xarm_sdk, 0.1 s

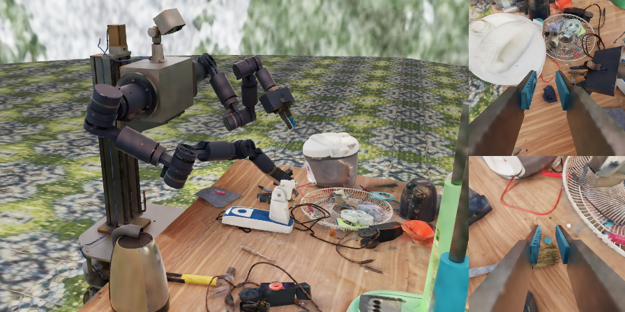R 560 33 36, 47 51 -72, 73 -68 0, 20. L 506 185 266, 59 -20 -78, -33 -94 0, 26. Camera 950 -1740 846, -32 88 -34, 94 34 0
right.set_servo_cartesian([560.2, 33.0, 35.7, 179.7, -43.7, 47.4])
right.set_gripper_position(187)
left.set_servo_cartesian([505.6, 184.6, 265.6, -179.7, -38.7, -19.3])
left.set_gripper_position(242)

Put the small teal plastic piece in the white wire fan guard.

right.set_servo_cartesian([561.2, 32.9, 34.5, 179.9, -43.1, 47.3])
right.set_gripper_position(184)
left.set_servo_cartesian([505.7, 184.5, 265.7, -179.7, -38.8, -19.3])
left.set_gripper_position(224)
